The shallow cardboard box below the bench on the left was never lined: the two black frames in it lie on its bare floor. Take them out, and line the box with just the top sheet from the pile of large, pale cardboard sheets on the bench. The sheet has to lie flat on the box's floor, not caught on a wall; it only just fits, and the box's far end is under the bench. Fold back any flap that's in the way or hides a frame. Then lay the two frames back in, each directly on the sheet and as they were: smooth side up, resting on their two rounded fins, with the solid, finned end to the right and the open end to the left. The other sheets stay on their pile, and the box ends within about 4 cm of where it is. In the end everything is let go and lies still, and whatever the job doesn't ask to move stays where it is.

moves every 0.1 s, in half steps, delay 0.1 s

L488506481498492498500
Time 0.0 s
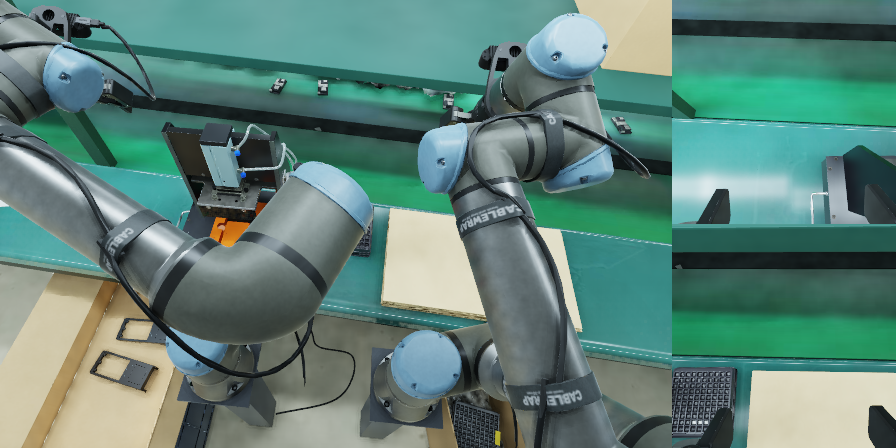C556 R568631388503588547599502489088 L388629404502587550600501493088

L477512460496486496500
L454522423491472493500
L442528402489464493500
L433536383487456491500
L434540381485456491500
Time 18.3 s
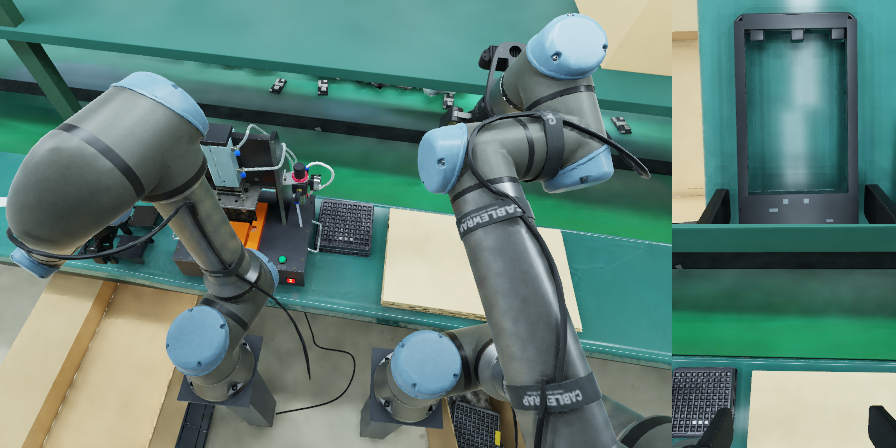C556 R568631388503588547599502490088 L359732381500600500511500599088

R586548475487458491500 L500406502500504500500
R608560469485446487500 L500380502500508500500
R632572464483438485500 L500356506500528500493
R633572461483438485500 L503352508502542500493
R635572461483438485500 L505350510502556500488
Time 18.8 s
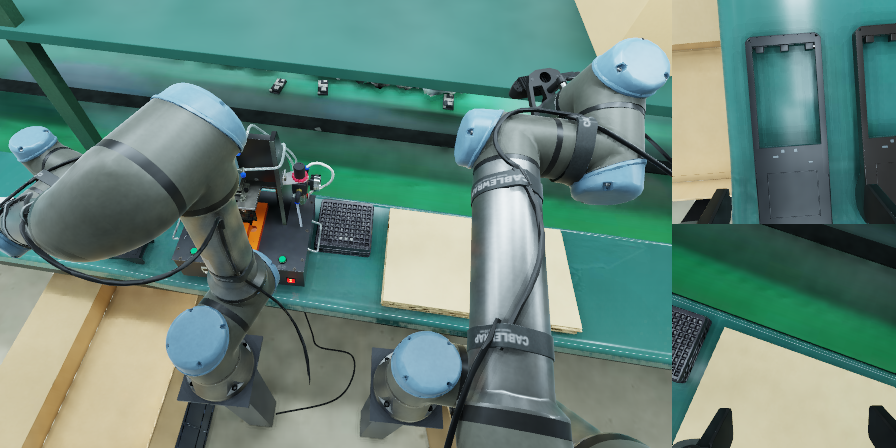C556 R589642381496592538596494526088 L359709381501600500521500598084

R635570461483436485500 L507350510500558502494
R633570461483436485500 L507352511500560502488
R635570461481436485500 L507350510500560502493
R635572461483436485500 L507350510500560500487
R635574461483436485500 L507350510500560500494
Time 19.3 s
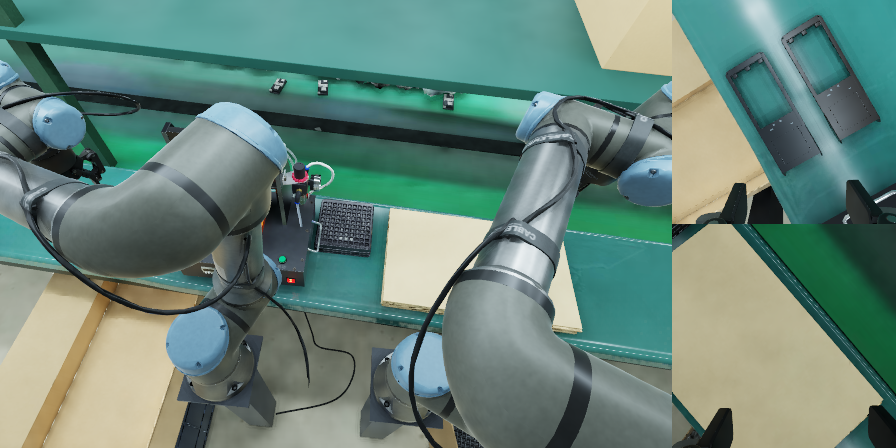C556 R620658373492597521571491570088 L360676383501600500562499579068

R622586464483438485500 L507352510500560500488
R612594467483442485500 L507352510500560500494
R592610473485446487500 L507356510500558500489
R582618473487450487500 L507364510500556500495
R557600482489462491500 L505396508500542500493
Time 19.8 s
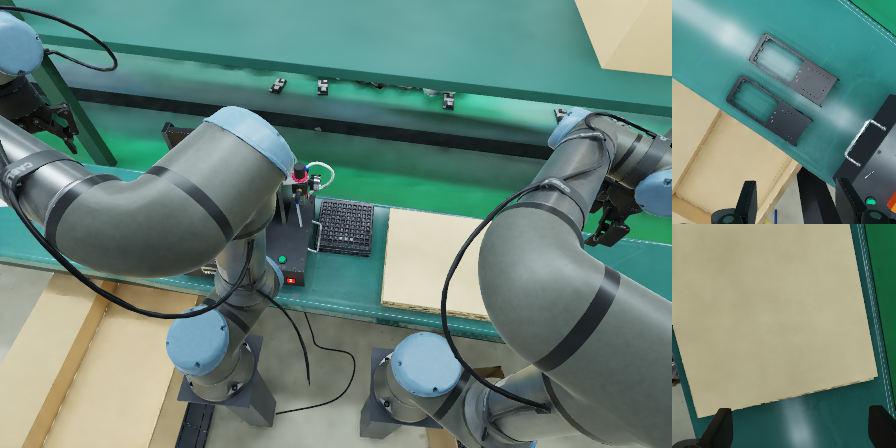C556 R646679365497600505530496595088 L362643385501600500591499542053

R541574485491472493500 L504424506500530500500
R519536492496486498500 L502464502500514500500
R508518495498494500500 L502484500500506500500
hold
hold
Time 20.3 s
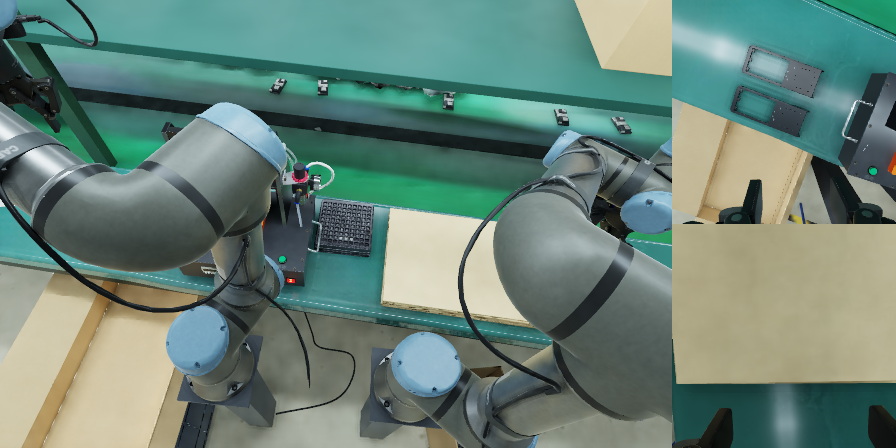C556 R653691363500600500514500599088 L362630386501600500597499526049

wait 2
R504516522
R505532542496498500500
R508562578494496500500
R510580598492496501500
R511596615490496501500
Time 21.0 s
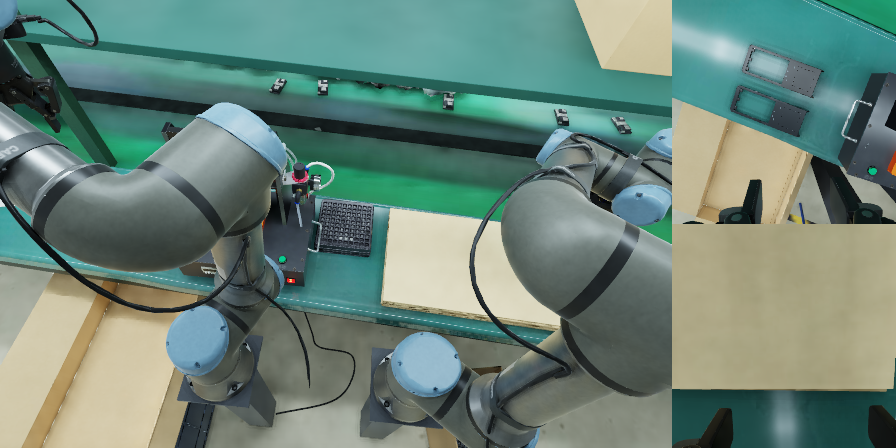C556 R654699372499600498513502599088 L362630386501600500597499526049

R513598617490496501500
R509598590492496501500
R507598560
R502578524
R501560508
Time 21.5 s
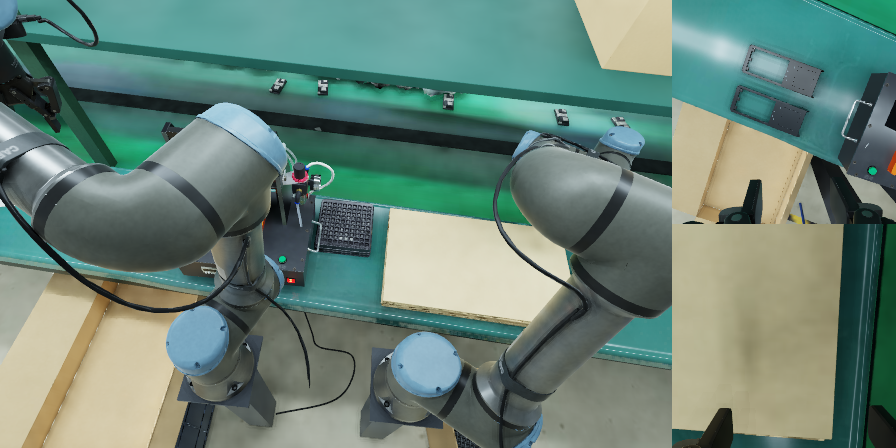C556 R656720392499600492511508599088 L362630386501600500597499526049

R497530488
R496514480
R496502474
R496498476
R496498474
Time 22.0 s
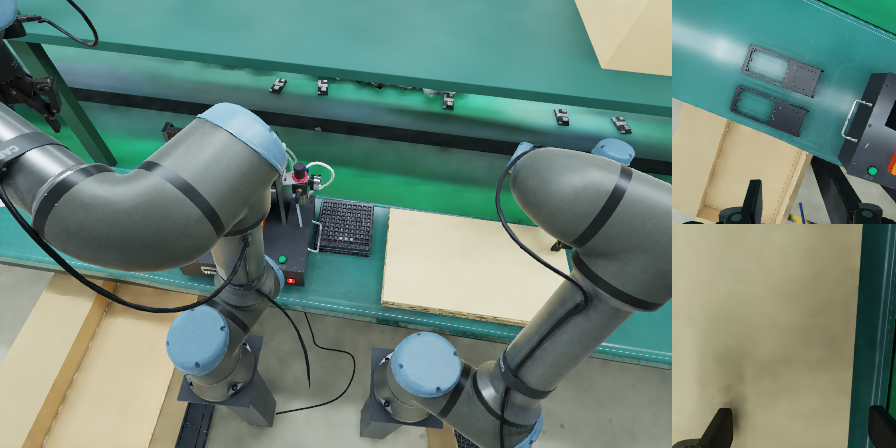C556 R655726389499600492511508599088 L362630386501600500597499526049

R498498474
R499498484
R499500492
hold
hold
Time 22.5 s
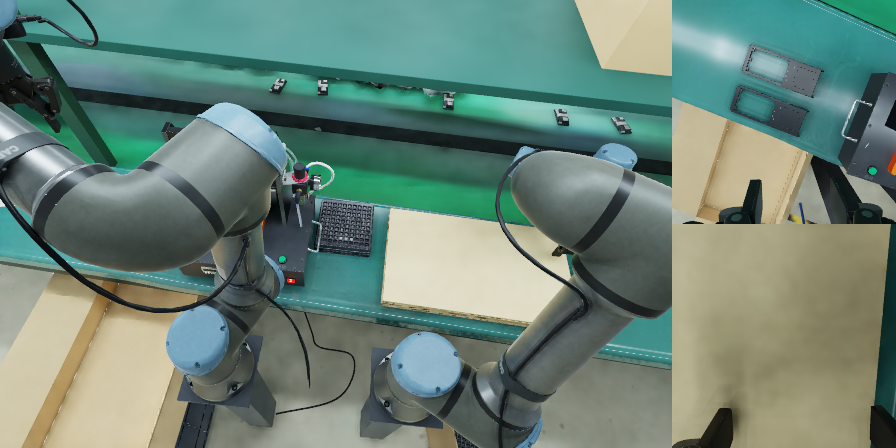C556 R655726386499600492511508599088 L362630386501600500597499526049

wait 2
R501498492
R503498484
R504500474
R504500470
R503500466
R501500466
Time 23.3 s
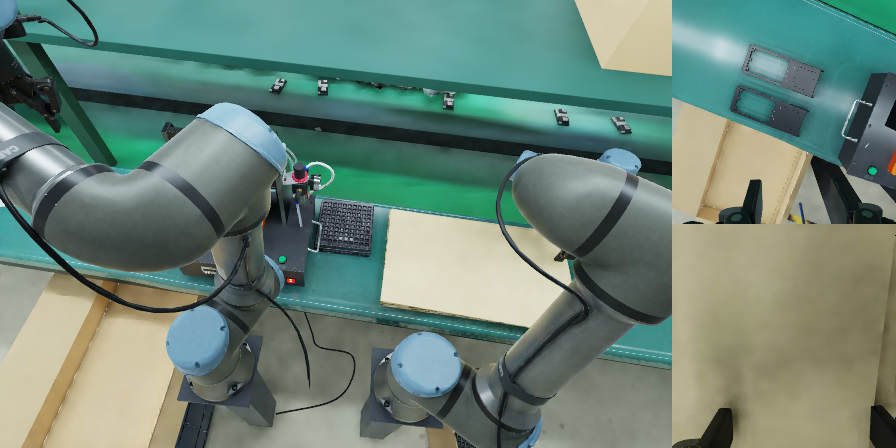C556 R655726381499600492511508599088 L362630386501600500597499526049

R503500464
R503500466
R503500466
R501500468
R502474480
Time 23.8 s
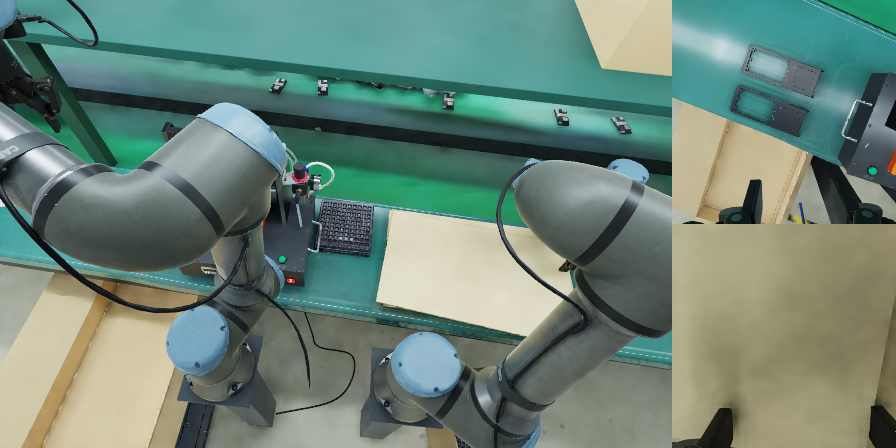C556 R656726374499600492511508599088 L362630386501600500597499526049

R501448492
R500432476508492503495
R500436450518482505495
R498458400537466511485
R496474372549456514490
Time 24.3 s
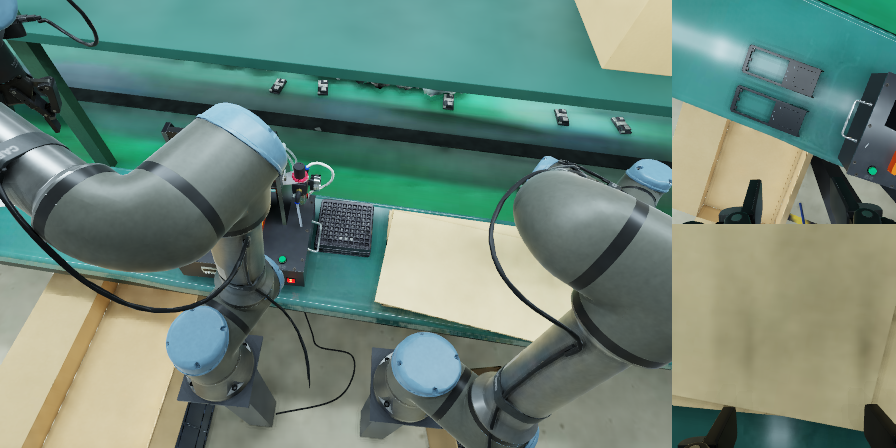C556 R656715366497600499503501600083 L362630386501600500597499526049

R494486350556450518481
R494484352556448518489
R494486350556448518480
R494486350558448518489
R495486356556450518481
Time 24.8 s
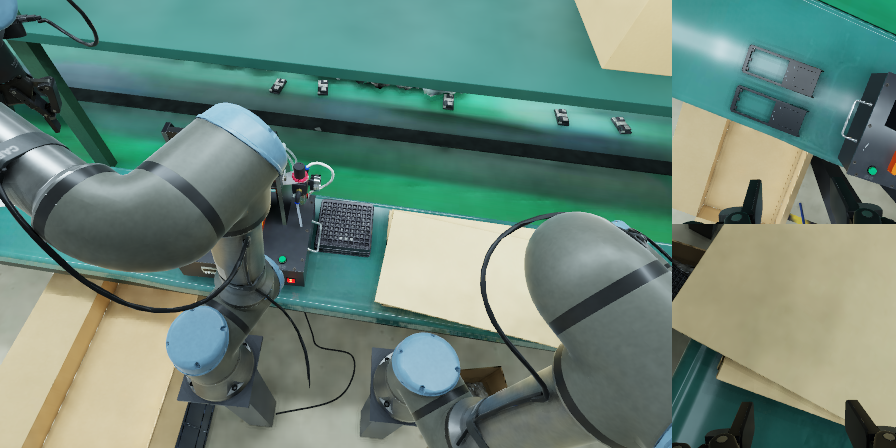C556 R654711333476590536469458585058 L362630386501600500597499526049

R497484360553452516490
R497488390541464513487
R498492418531474510495
R499498462514488505500
R501498484506494502500
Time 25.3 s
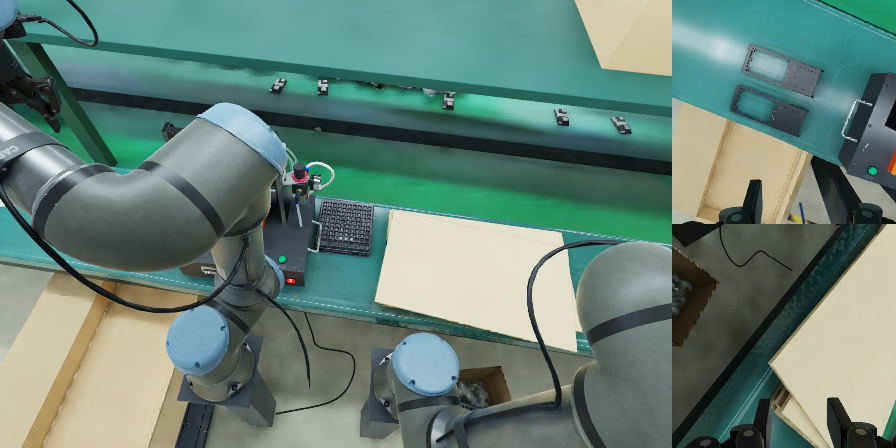C556 R653708308454571553454430554040 L362630386501600500597499526049

hold
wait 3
R498508502509500507500
R496516502517498517500
R492532501533498532500
R488540499543498539500
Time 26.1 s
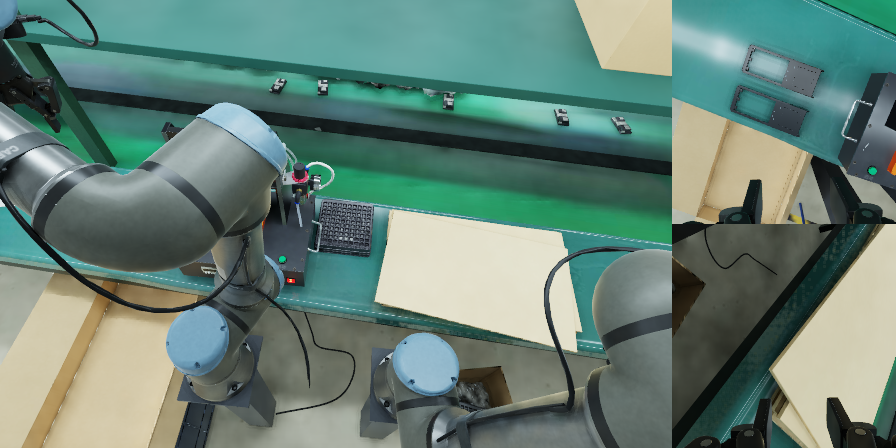C556 R653709307450566556456425549040 L362630386501600500597499526049

R486548499552500546500
R484548499552498548500
R484546501550498546500
R484542501545498543500
R481530512532500530500
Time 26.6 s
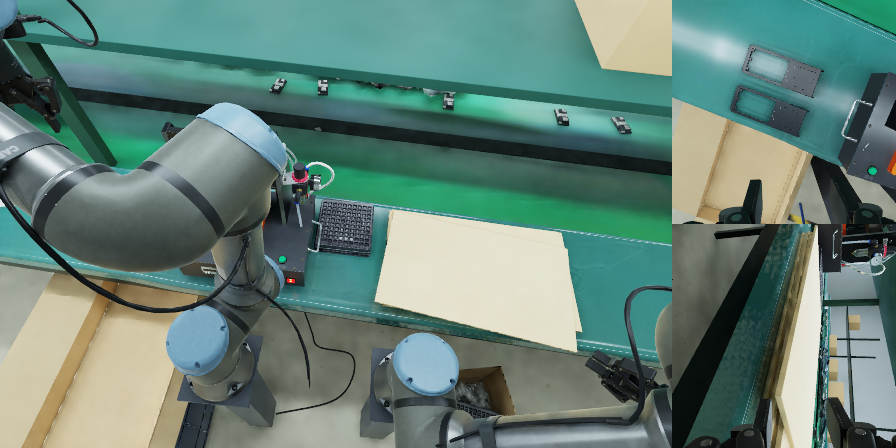C556 R649719307433516572489401512040 L362630386501600500597499526049

R477520520520500519500
R466508533507500508500
R463506537
R457502541
R459500543
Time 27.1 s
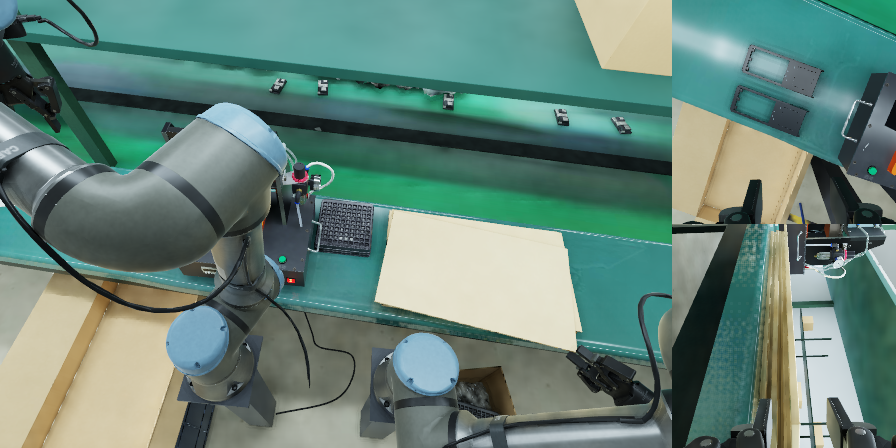C556 R643723312432500573500400500040 L362630386501600500597499526049

R461500541
R467500537
R480500522502500500460
R491500509502500500460
R500500500500500500461
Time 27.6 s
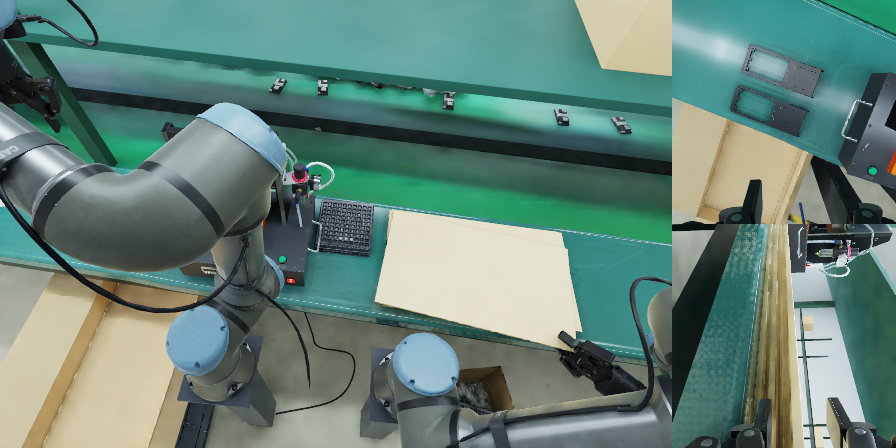C556 R636723321431499573500400500031 L362630386501600500597499526049

R500502500500500500477
R500502500500500500493
R500500500500500500493
R500500500498500500493
hold
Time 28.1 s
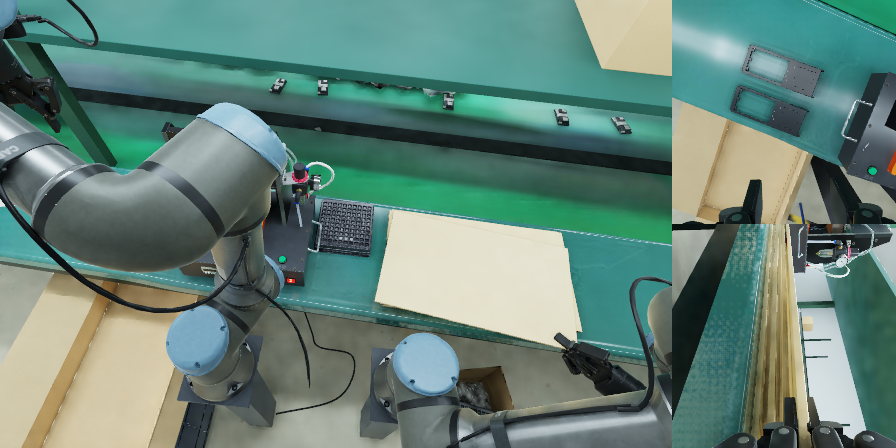C556 R636723321431499573500400500007 L362630386501600500597499526049

hold
hold
hold
R500476500 L510478501502504494500
R500452500 L520456500503508488500
R498422500 L540414503504516476500
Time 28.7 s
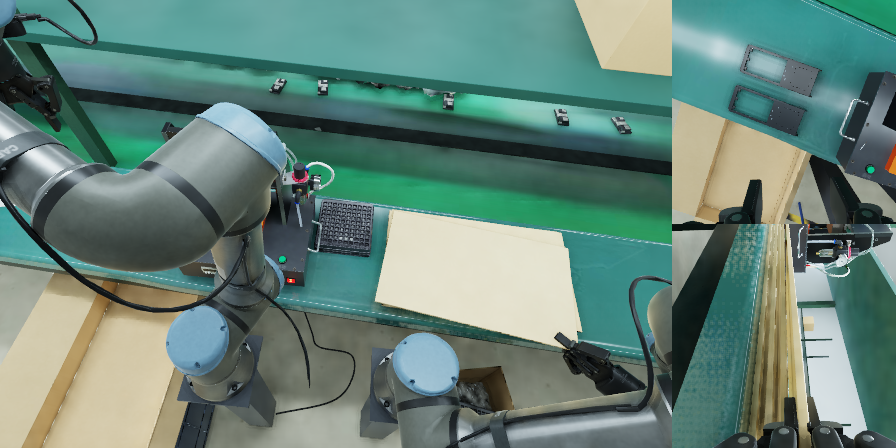C556 R636721321431500573500400500007 L364628386503600500597497525049

R498410500 L550392502503520468500
R492404503502500502493 L562374503505522461500
R488406505 L566378503505522459500
R473396510502498504493 L580394500505520461500
R459384515500496506493 L590410499503518466500
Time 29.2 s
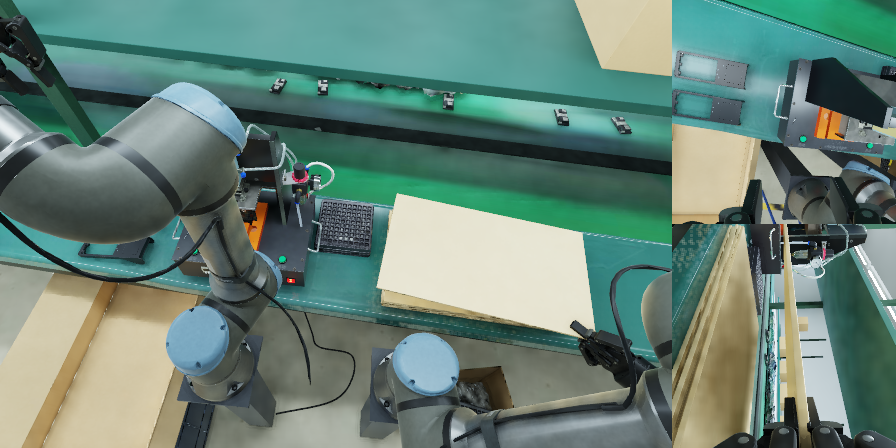C556 R634703321431499573501400499007 L375606387526596501596474511049

R444372522503494510493 L608436496502514470500
R440370525503494512493 L618450497502512472500
R434368525505494512493 L632474494500510474500
R434368525503494510493 L640484493500508478500
R432370525503494508493 L648494490498506478500
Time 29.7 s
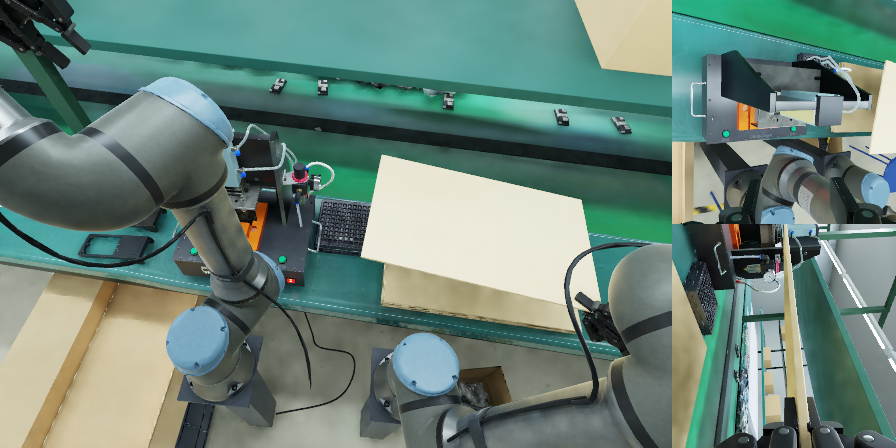C556 R621672326429491570509400497007 L403591386551586498586449499049

R430370528503494508493 L650496490498504478500
R428372528503494508493 L650496488498504478500
R428372528501494508493 L650496490500506480500
R430378528501494508493 L648496490500506478500
R432382525501494508493 L650496490498506478500
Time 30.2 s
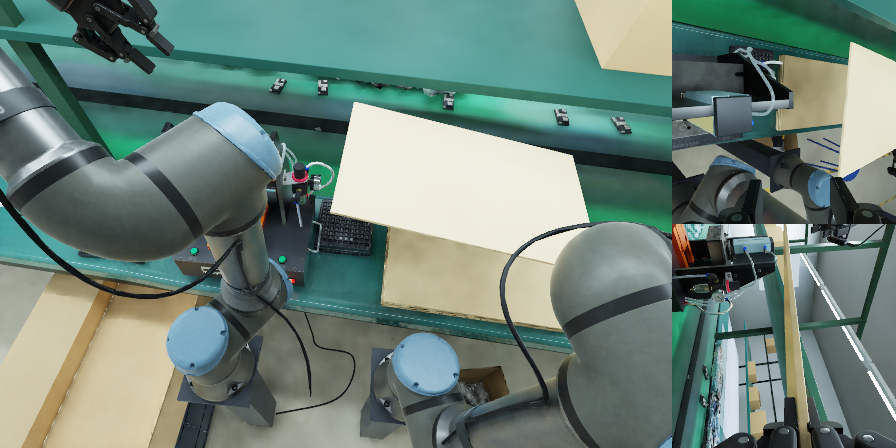C556 R605642332426486566516401496007 L437590384564576495576436496049

R447410520502494504493 L650496490498506478500
R463434515500496502493 L650496490498506480500
R483470507 L642498491498506480495
R494486504 L636496489498504480495
L604498492499504484500
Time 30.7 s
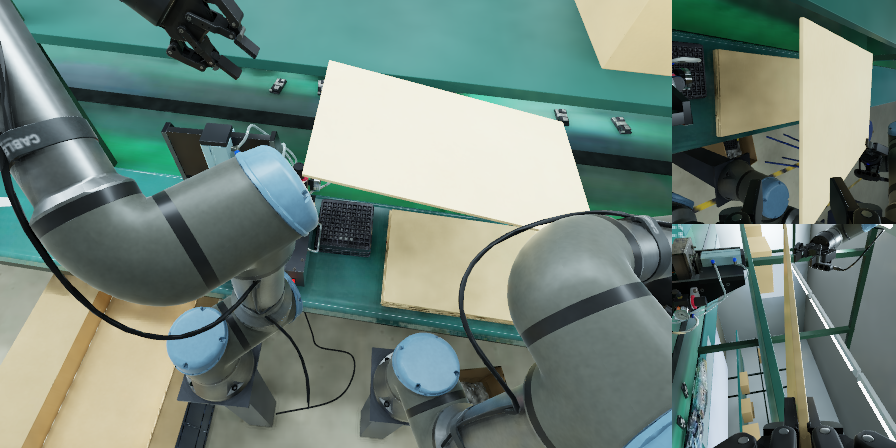C556 R595626336425483564519402496007 L470589381576565491564424493046

L578498494499502488500
L536500499
L516500501
hold
hold
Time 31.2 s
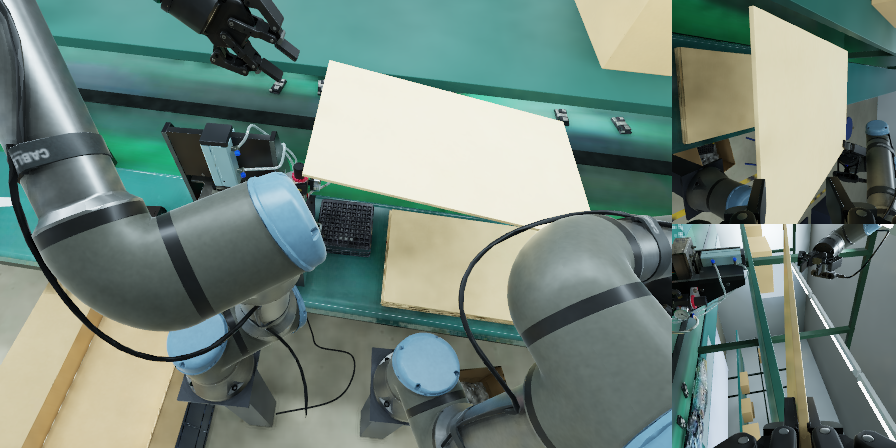C556 R596626336425483564519402496007 L483589380580559490559420493044

L504516500499500486500
L510534497496500472500
L516556497494500454500
L518566497494500448500
L522568496494500446500
L526564496494500450500
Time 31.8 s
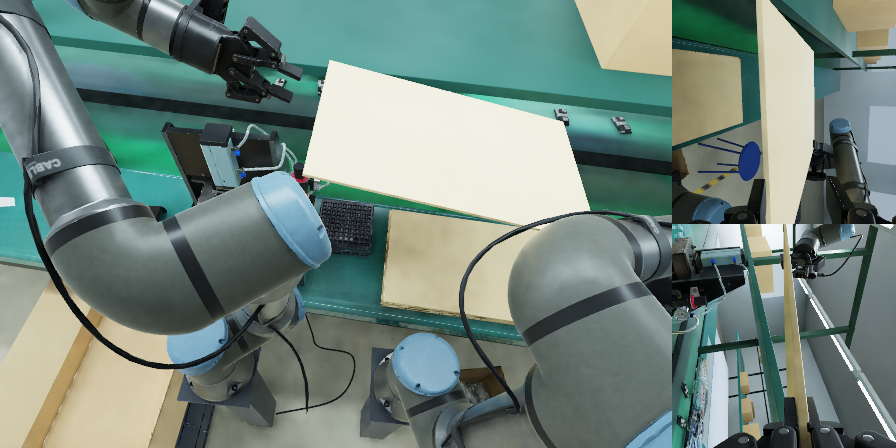C556 R596626336425483564519402496007 L486599380593535488534406496044

L532544496495500466500
L534530495498498480500
L544516493500500494500
L550514492
L552512494
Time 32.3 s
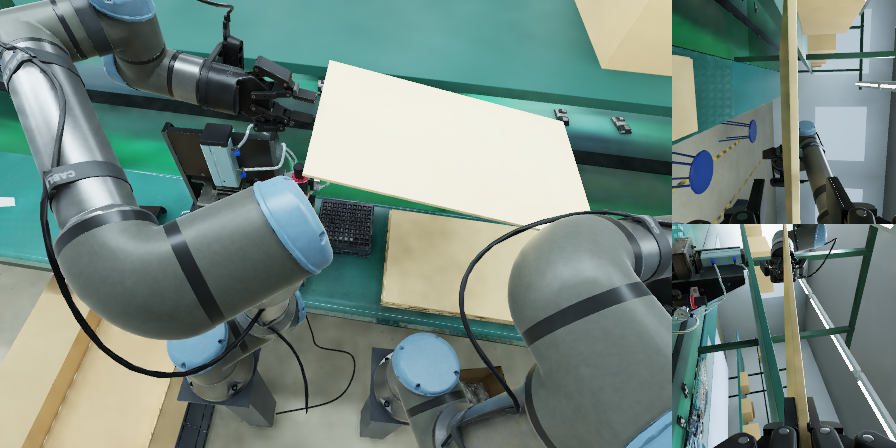C556 R596626336425483564519402496007 L492607379598515488515401498044

L550510494
L530506496500500500460
L514502497500500500460
L500502500500500500460
L500502500500500500474
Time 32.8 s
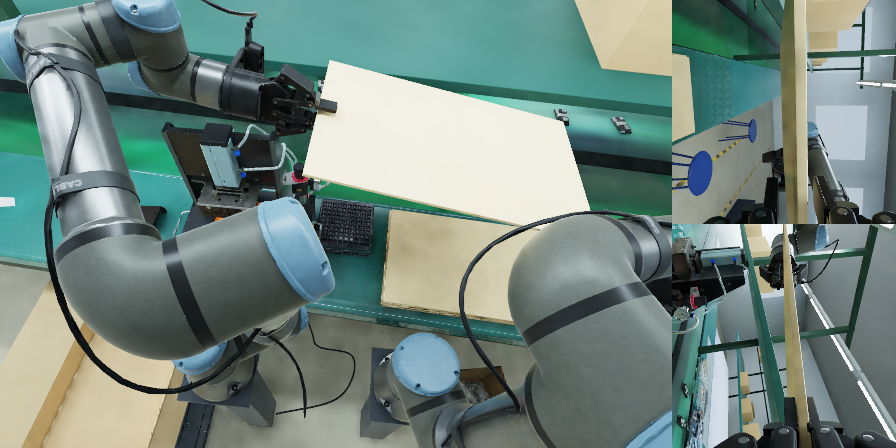C556 R596626336425483564519402496007 L501609378598515487515401498019

L500500500500500500488
L500500500500500500493
L500500500500500500493
L500500500500500500493
R498500500500500500540
R498500500500500500540
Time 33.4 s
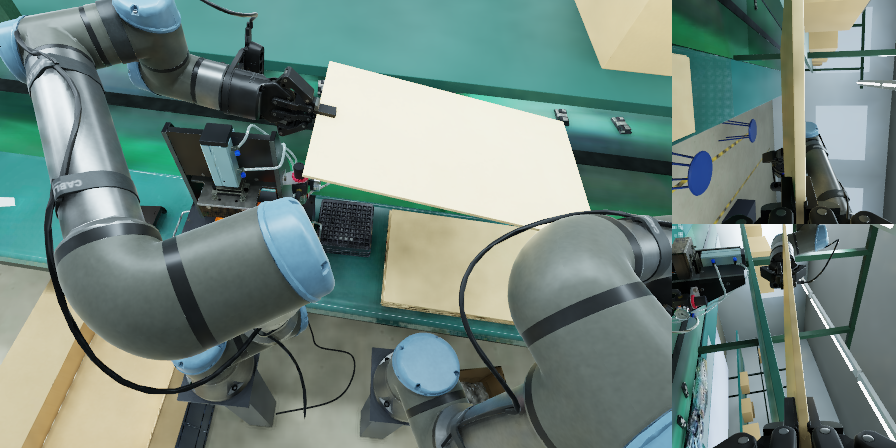C556 R596626336425483564519402496007 L501609378598515487515401498007

R500500500500500500540
R500500500500500500529
R500500500500500500515
hold
R500500500
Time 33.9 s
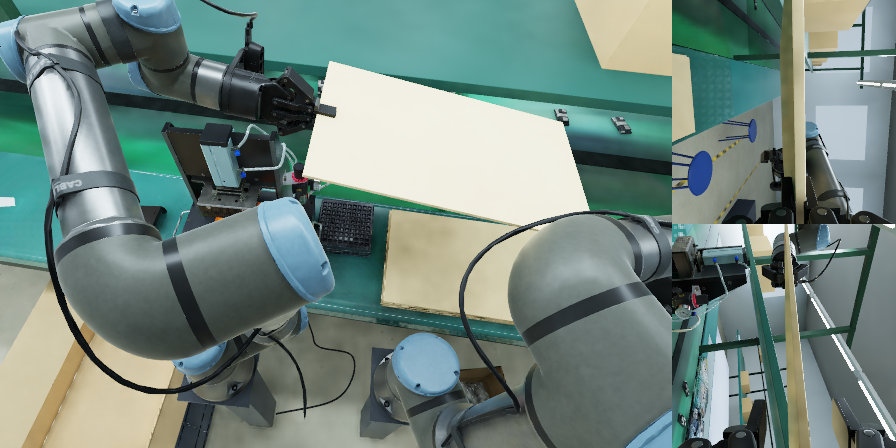C556 R596626336425484564518402496047 L501609378598515487515401498007

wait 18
R507504491493500492500
R517510485489498485500
R534518471486498481500
R543520463487498483500
R558528449487500485500
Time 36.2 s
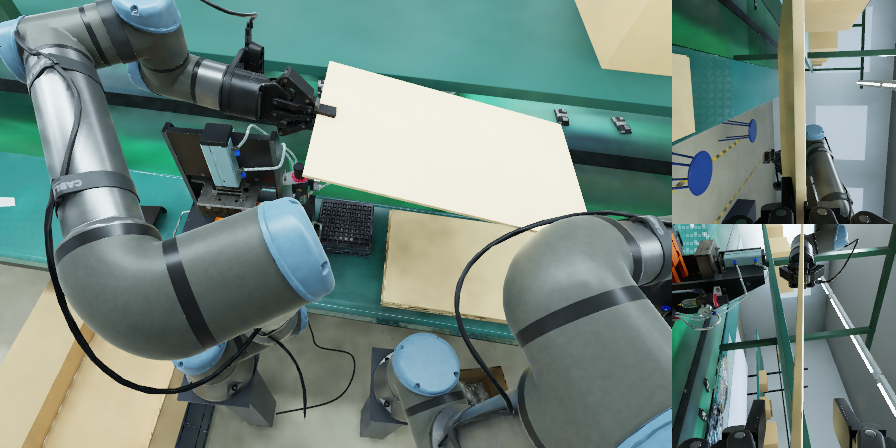C556 R600628333423494564510401503048 L501609378598515487515401498007

R566532445489498485500
R570546442489498487500
R568556445489498487500
R553552456491500489500
R540540467493500492500
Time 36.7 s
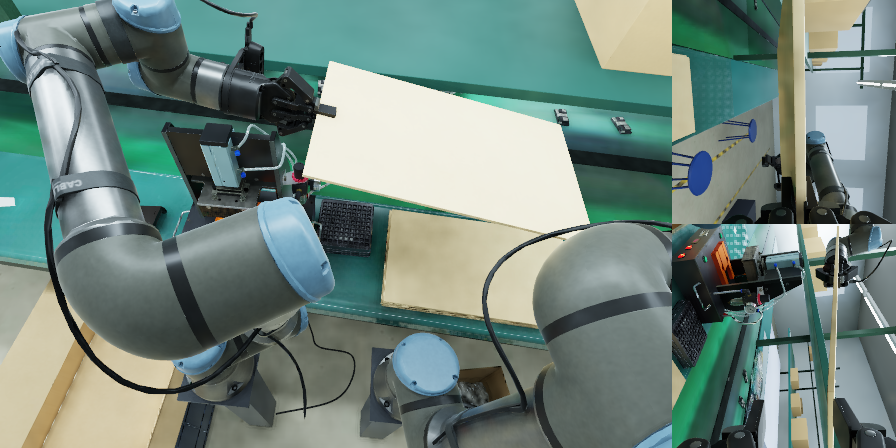C556 R614638321422508563499401512048 L501609378598515487515401498007

R519520484
R510510493
hold
hold
L494480496500498498493
L487460493500496496493
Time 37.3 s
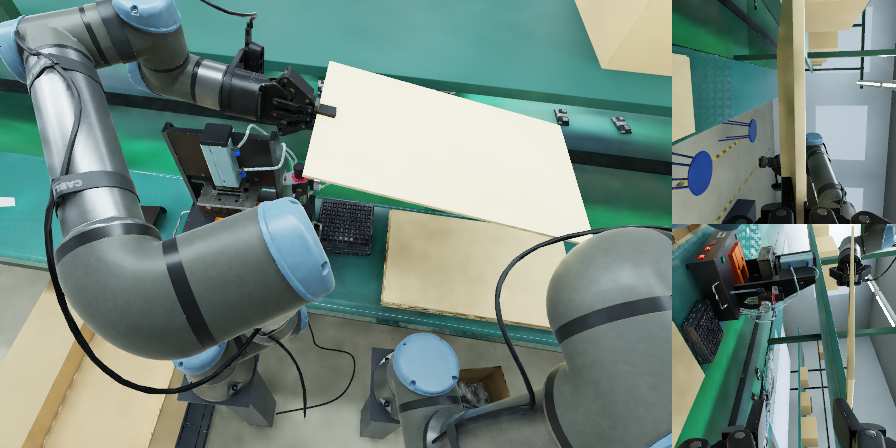C556 R618641318423511562497401514048 L501609378598515487515401498007

L473422492499492492493
L463402493499488492493
L448374496499478490493
L438364497501470490493
L421360496501462490493
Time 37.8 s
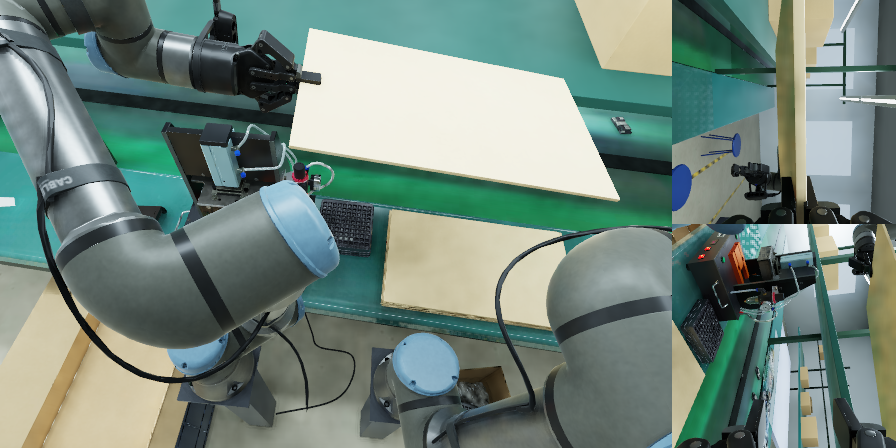C556 R618642318423511562497401514048 L493589376600508497508400500007

L409368495501458492493
L393384486502456494493
L382396477502454494493
L369420462502456496493
L364436452502458498493
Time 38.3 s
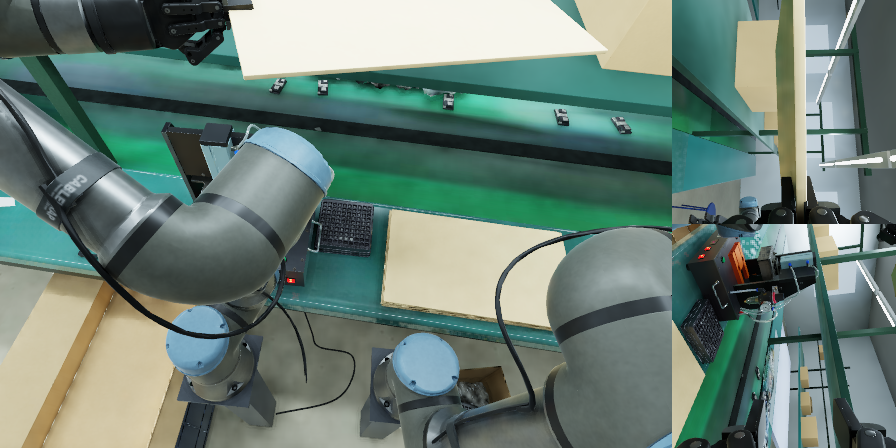C556 R618642318423511562497401514048 L470561373595502530502400501007

L359456441502462500493
L359464437502464498493
L354476435500466498493
L354482433500466500493
L352492433500466500493
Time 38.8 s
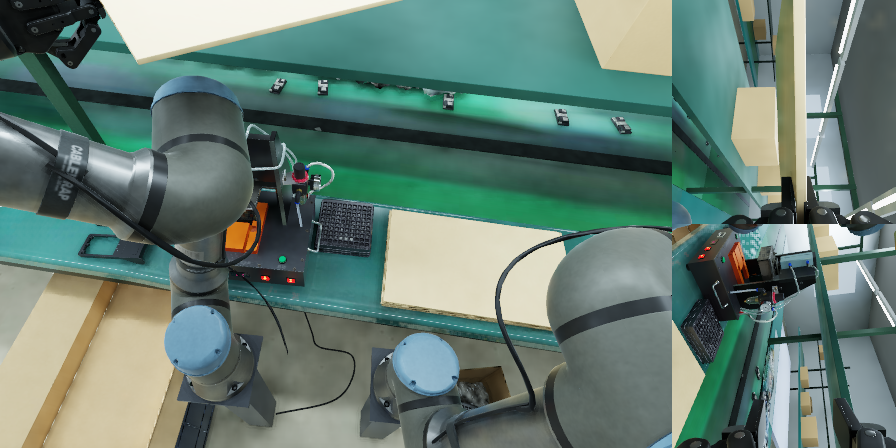C556 R618642318423511562497401514048 L442552362584501554501400501007

L352496433500466500493
L351500435500466500493
L349502438498466502493
L347506442498464500493
L345508446498462500493
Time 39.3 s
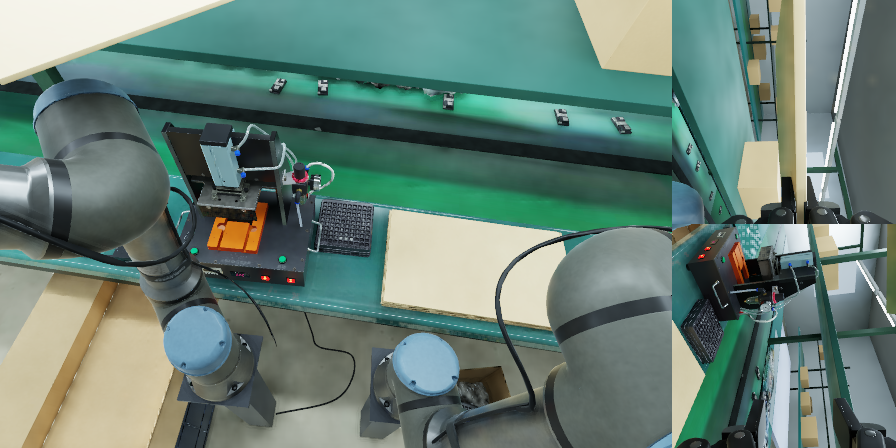C556 R618642318423511562497401514048 L405551346564502577501400501007

L346512450500460500493
L344514450500460502493
L344520452500460500493
L344524452498460500493
L346532452498458500493
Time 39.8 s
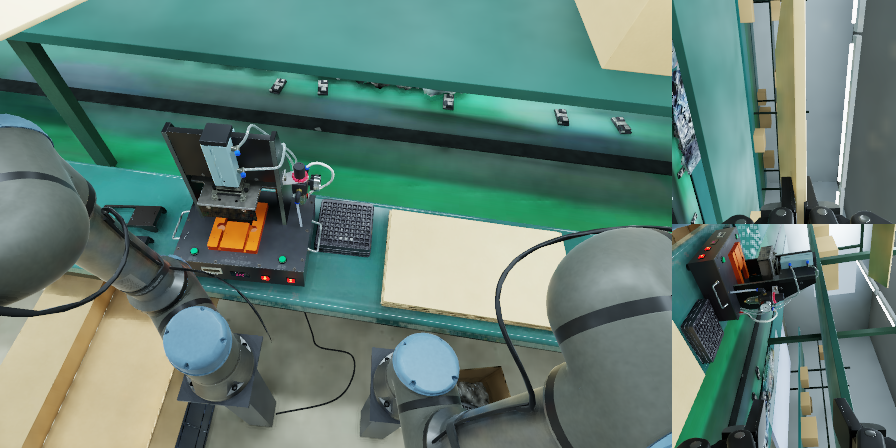C556 R618642318423511562497401514048 L370554335538502593501400502007

L348538450498458500493
L355552443500460500493
L361562439500462500493
L378580427502466500493
L390590422502470500493
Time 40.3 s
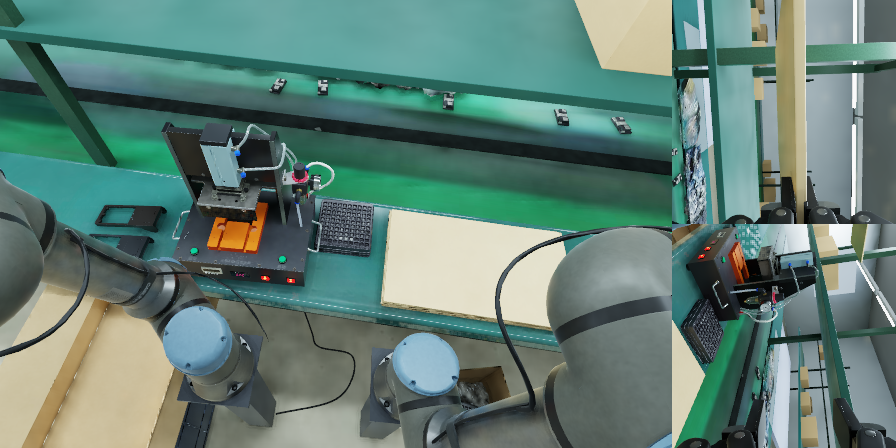C556 R618642318423511562497401514048 L339564324510503599500400503007

L415606414502478500493
L429614411502482500493
L451624408502488500493
L461628409502492500493
L479632409
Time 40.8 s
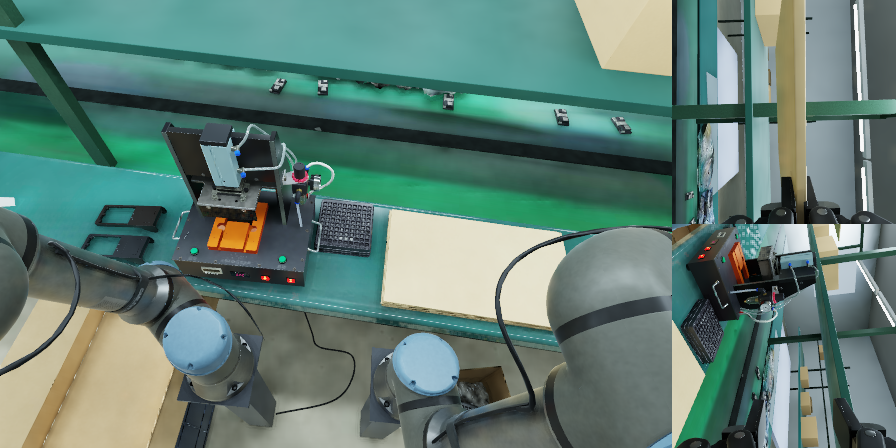C556 R618642318423511562497401514048 L319590303492502600500400502007

L487634409
L497634410502502500493
L501636412502504500493
L509638415502506500493
L513638415500506500493
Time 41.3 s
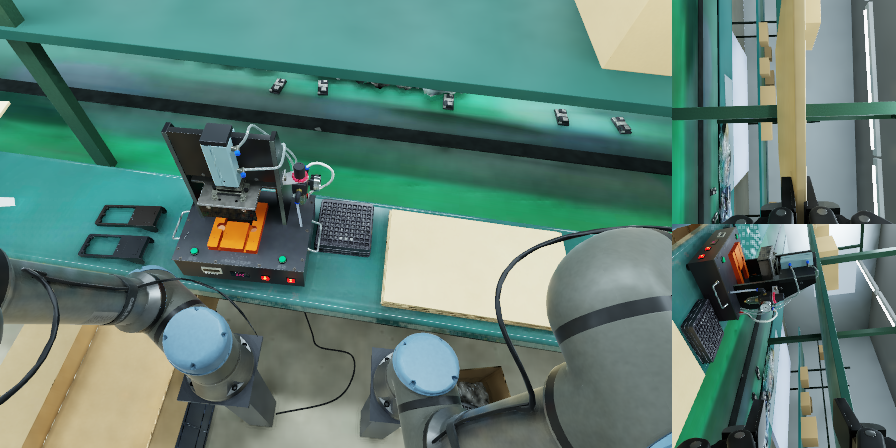C556 R618642318423511562497401514048 L317620283492501600500400501007

L520638418498508500493
L522640420498508500493
L526642424498508498493
L526642426498508498493
L531644429496510498493
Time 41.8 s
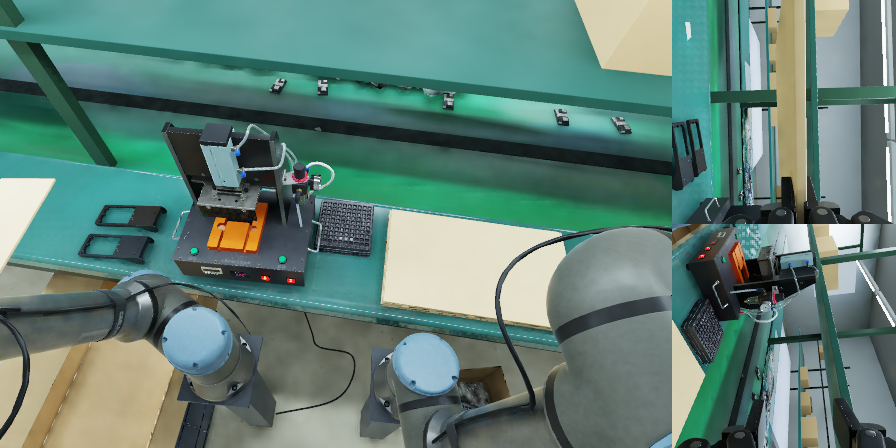C556 R618642318423511562497401514048 L322652265498502600500400502007

L531644433494510500493
L533646439494508500493
L534648443492508501493
L538650449492508499493
L538652453490508499493
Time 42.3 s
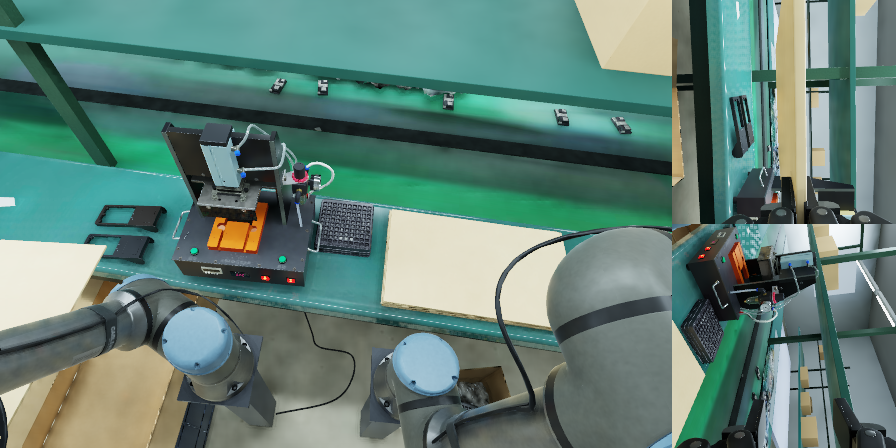C556 R618642318423511562497401514048 L329685251506508600500400508007

L541654461490506501493
L539654465490506501493
L542654475488504501493
L540654479486504501493
L537638489486502501493
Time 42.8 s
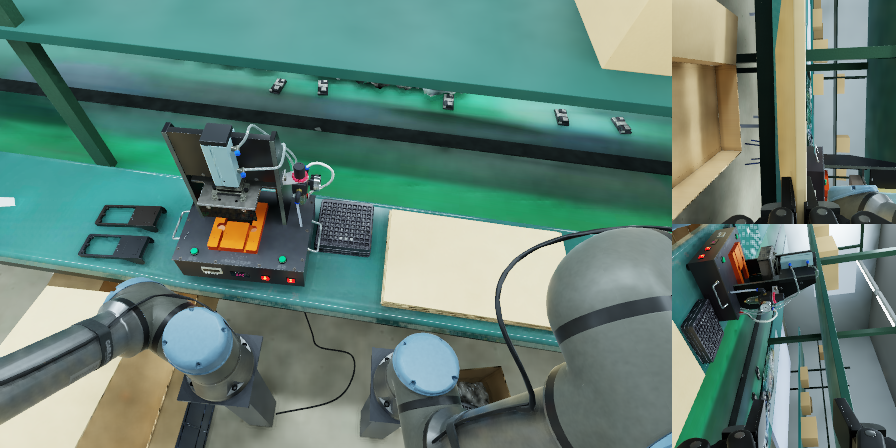C556 R618642318423511562497401514048 L338720243510517598502401517007

L531620492488502501493
L524586498492500501493
L518564499
L508532501
L504514500
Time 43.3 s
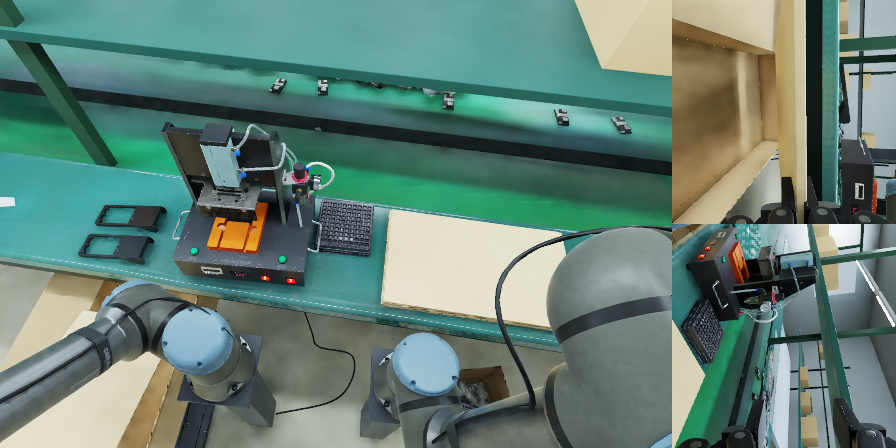C556 R618642318423511562497401514048 L344741241511524596503403524007

hold
hold
L506506522
L509508541
L513514561
L511516563498498500493
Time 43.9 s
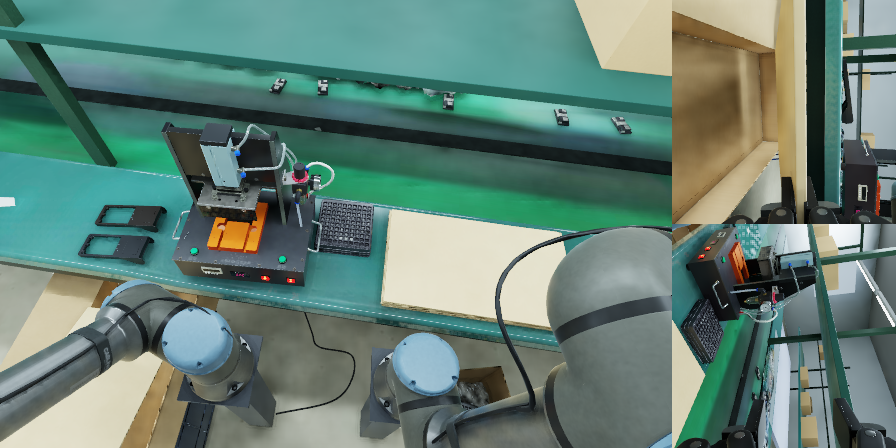C556 R618642318423511562497401514048 L345744246511524597503403524007

L511530567
L509540565
L507550564
L507554564
L507552560
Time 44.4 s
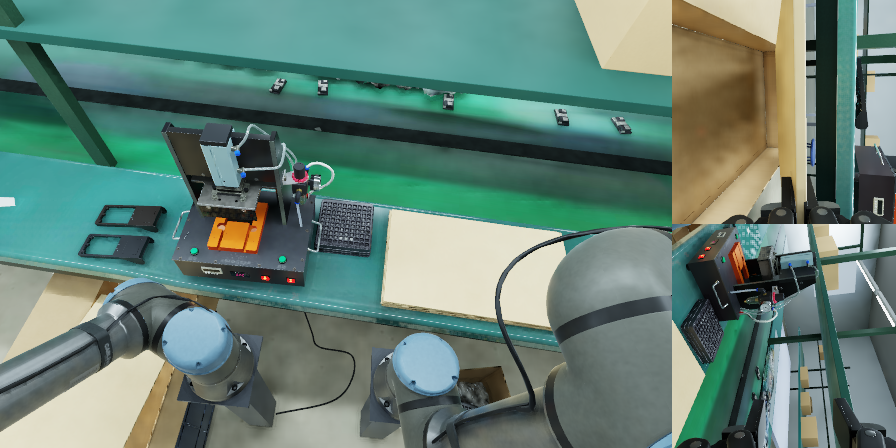C556 R618642318423511562497401514048 L347752260510525596503403525007

L506546556
L504538546
L503534542
L503530538
L505530538
